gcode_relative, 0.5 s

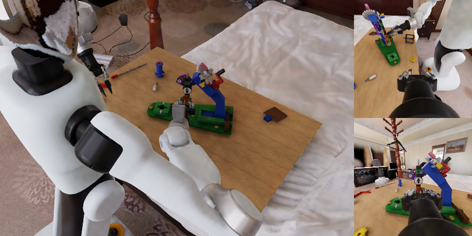R 491 -16 234, 81 56 -19, 57 -82 1, 20. L 285 245 230, -2 -65 -76, -100 -2 4, 31. Camera -198 -616 1003, 52 49 -70, 69 -72 0

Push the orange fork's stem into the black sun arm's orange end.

T1 G91 G1 X0.3 Y-0.3 Z0.1 A0.0 B0.0 C0.0 S0.0
T2 G91 G1 X-17.5 Y41.5 Z-27.1 A6.1 B-1.2 C4.3 S30.3
